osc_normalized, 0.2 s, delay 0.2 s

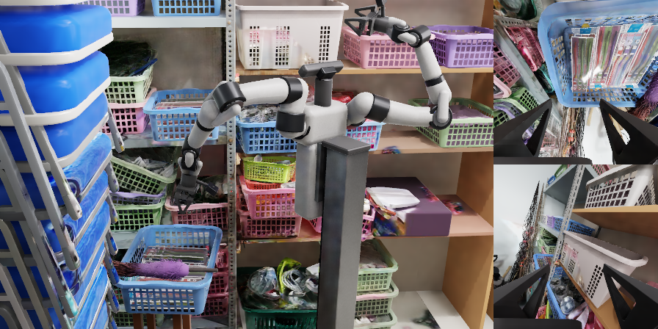R 103 -193 915, 88 43 20, 36 -88 31, 89. L 281 420 260, 13 12 -98, -76 64 -2, 79. Base. Camera -1287 1223 1061, 77 -53 -34, -57 -82 0

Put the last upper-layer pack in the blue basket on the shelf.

[0.000, 0.000, 0.000, 0.000, 0.000, 0.000, -0.98, -0.087, 0.010, -0.164, -0.008, 0.036, 0.000, -0.87, 0.000, 0.000, 0.000]
